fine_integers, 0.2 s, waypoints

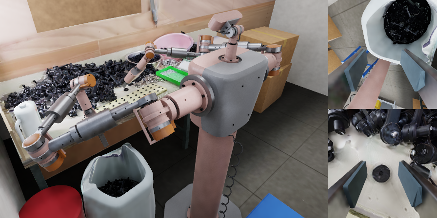R 668 101 44, 56 27 -78, 43 -90 0, 42. L 288 461 19, -37 -11 -92, 91 -22 -34, 47. Camera -487 752 740, 63 -53 -56, -64 -77 0
66789,10072,4405,-27623,-6267,-9627,4209,28780,46111,1944,-22719,-18609,5508,4652

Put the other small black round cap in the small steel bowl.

67013,10184,5757,-27594,-6344,-9531,4410,28590,46097,1801,-22695,-18554,5567,4580
